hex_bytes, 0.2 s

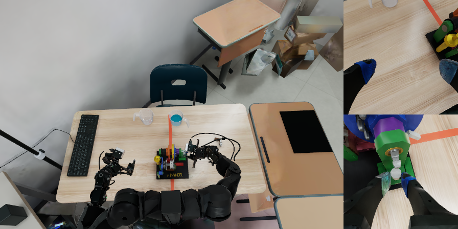R 60 1186 412, -71 68 19, 21 -6 98, 15. L -254 1044 344, 29 67 68, 92 1 -40, 91. Camera 1242, -1 87 50, 100 2 0

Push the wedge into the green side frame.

7F17EE8097FC80D802FFF800800800800800800000
